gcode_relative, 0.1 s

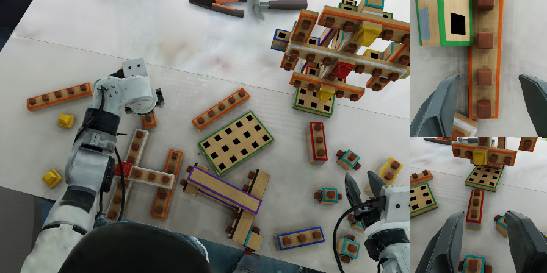R 296 -278 142, 90 29 -32, 30 -95 -1, 39. L 395 187 30, 29 15 -95, 47 -88 1, 55. Camera 90 -33 687, 37 9 -92, 24 -97 0

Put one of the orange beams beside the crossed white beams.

T2 G91 G1 X0.4 Y1.0 Z-2.9 A0.0 B0.0 C0.0 S55.2
